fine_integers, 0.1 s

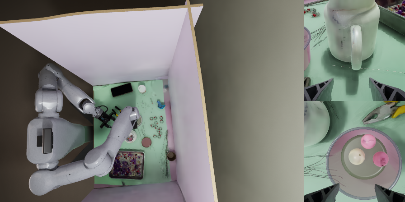R 405 86 122, 0 -9 -100, -22 97 -9, 34. L 259 52 61, 65 -55 -53, -65 -76 0, 35. Camera 536 47 1418, 0 13 -99, 100 -5 -1
40463,8551,12193,3401,-31100,1393,3402,25923,5171,6088,23328,-8564,13025,3515

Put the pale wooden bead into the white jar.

40235,8208,10156,3398,-31050,1454,3486,25919,5183,6074,23323,-8566,13022,3602
